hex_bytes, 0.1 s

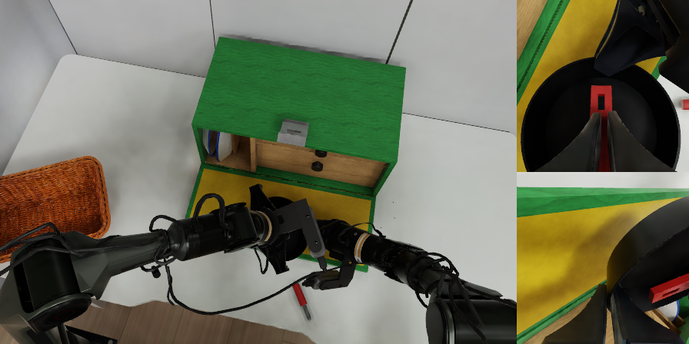R 101 900 299, -68 56 48, -71 -68 -21, 3. L 45 854 279, 35 89 29, 29 18 -94, 5. Camera 990, 0 91 42, 100 0 0

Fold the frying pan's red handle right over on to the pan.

800800800800800800FFF800800800800800800F4A
